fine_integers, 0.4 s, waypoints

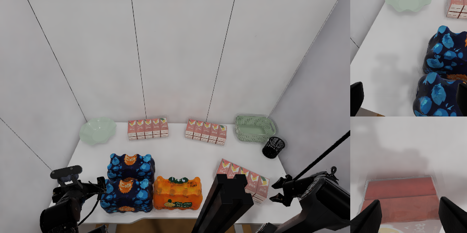R 198 -433 76, 15 35 -92, -87 48 4, 60. L 147 347 270, 65 21 -73, 29 -96 -2, 100. Camera -115 51 891, 70 -2 -72, 0 -100 3
19830,-43284,7621,-14173,24230,3234,5999,14685,34666,27047,-27779,-3989,-10960,9975

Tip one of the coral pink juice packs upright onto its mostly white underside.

20905,-41193,5014,-14298,24103,3124,5942,14661,34692,27009,-27829,-3952,-10957,9971
